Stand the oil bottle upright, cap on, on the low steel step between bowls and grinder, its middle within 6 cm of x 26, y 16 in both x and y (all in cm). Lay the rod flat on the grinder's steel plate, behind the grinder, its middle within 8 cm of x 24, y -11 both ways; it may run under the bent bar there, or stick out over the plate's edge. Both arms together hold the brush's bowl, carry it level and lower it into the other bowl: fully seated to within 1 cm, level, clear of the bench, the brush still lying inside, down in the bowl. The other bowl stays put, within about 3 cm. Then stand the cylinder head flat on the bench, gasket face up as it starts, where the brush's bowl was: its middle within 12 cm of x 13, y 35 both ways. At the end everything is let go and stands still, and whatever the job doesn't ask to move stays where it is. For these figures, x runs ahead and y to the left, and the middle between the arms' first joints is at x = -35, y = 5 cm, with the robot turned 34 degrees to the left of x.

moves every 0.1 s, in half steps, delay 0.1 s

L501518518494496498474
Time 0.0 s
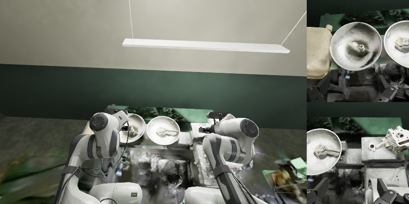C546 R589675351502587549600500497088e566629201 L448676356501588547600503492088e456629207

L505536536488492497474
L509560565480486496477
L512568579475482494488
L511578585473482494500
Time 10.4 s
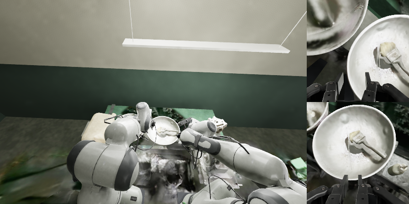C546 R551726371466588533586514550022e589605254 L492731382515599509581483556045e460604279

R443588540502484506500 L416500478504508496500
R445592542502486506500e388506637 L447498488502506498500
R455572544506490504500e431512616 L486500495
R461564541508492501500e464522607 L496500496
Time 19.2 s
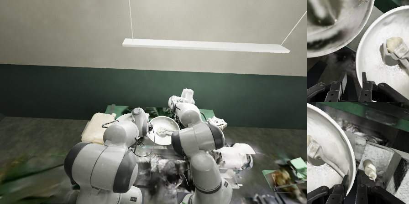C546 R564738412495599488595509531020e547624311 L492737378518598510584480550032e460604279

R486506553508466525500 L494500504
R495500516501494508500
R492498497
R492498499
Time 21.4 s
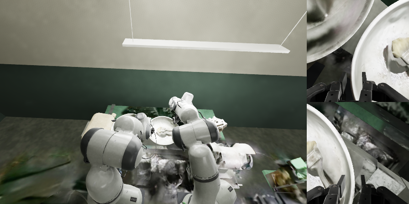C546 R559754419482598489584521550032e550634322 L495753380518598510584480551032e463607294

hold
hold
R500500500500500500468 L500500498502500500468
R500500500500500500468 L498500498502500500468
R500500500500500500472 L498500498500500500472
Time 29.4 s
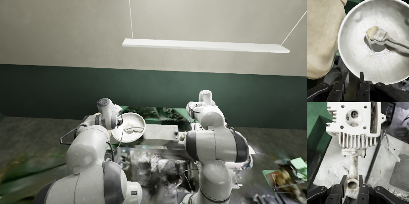C546 R615723397529595491532481407024e558613299 L428713380497599517598500519025e453603261

hold
hold
hold
R506522498500502500528
R512544495500502500528
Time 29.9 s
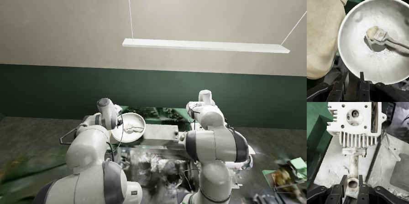C546 R615724397529595491532481407026e557613300 L428713380497599517598500519025e453603261

R518562497500500498524
R516562497500500498515
R514558497502500500506
R516556497
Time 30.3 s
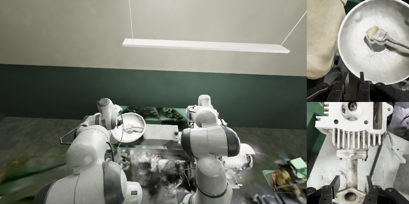C546 R618736395530595490531480407052e555617305 L428713380497599517598500519025e453603261

R514546497
R510536497
R502516500
R500504500
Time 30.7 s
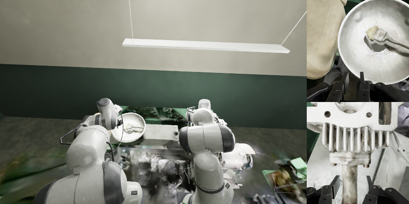C546 R621744394530595490531481407052e554620309 L428713380497599517598500519025e453603261

hold
hold
hold
hold
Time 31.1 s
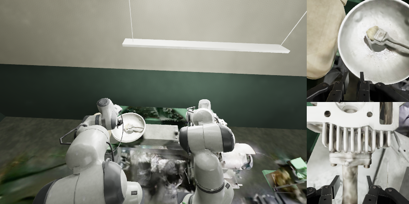C546 R621745395529595491531481407052e554620310 L428713380497599517598500519025e453603261

hold
R500500500500500500460
R500502500500500500460
R500502500500500500460
R500502500500500500462
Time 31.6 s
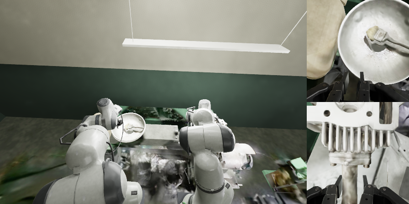C546 R621745395529595491531482407034e554620310 L428713380497599517598500519025e453603261

R502502500498500500471
R502500500498500500475
R496476500500500500475
R490450501500500500475
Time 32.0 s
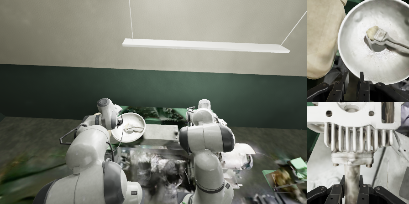C546 R621744395529595491531481407025e554620309 L428713380497599517598500519025e453603261

R474430500
R469424508
R443450512
R419476510
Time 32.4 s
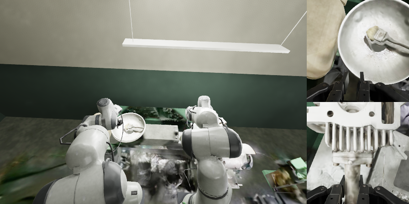C546 R614734394528596490532481407025e555616303 L428713380497599517598500519025e453603261

R400496510
R403502512
R409502511
R407502511
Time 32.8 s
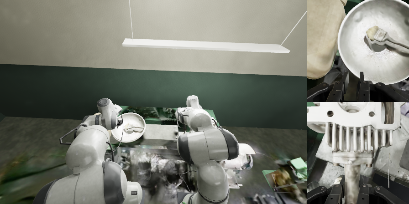C546 R592736395528595490532481407025e550615299 L428713380497599517598500519025e453603261

R403502514
R401504514
R403504515
R403504514e476510504
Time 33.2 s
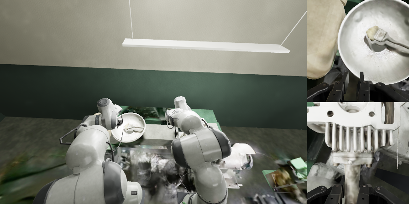C546 R570740395528595490532481407025e543616298 L428713380497599517598500519025e453603261

R403504514e476514506
R405506513
R409514515
R405520513
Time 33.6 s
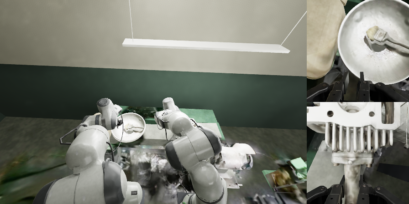C546 R549744396528595490532481407025e537620299 L428713380497599517598500519025e453603261

R413524513
R423524512
R433530513
R433538513
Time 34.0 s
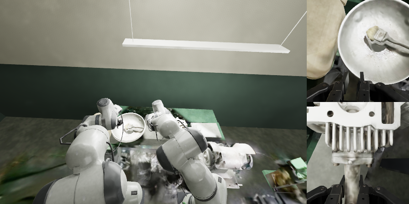C546 R530753397528595490532481407025e528627301 L428713380497599517598500519025e453603261

R441534513
R453528514
R477512512
R491506511
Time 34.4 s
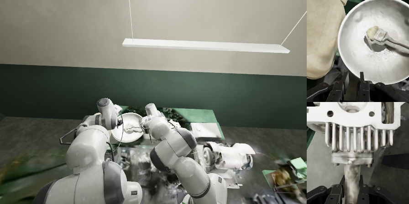C546 R518763398529595490532481407025e522635304 L428713380497599517598500519025e453603261

R499504508
R498510506
R498510506
R500504506
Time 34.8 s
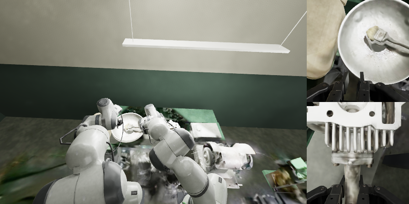C546 R518765398529595490531481407025e521637305 L428713380497599517598500519025e453603261

R500500506
R500500504
R500500504
R500500504
R500500504
hold
R500500502500500498527
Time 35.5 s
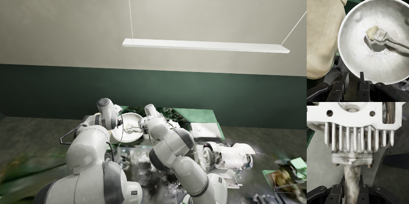C546 R518765399529595490531481407025e520637306 L428713380497599517598500519025e453603261

R498500502500500498527
R500498502500500498527
R500498496500502500519
R496478496498500500509
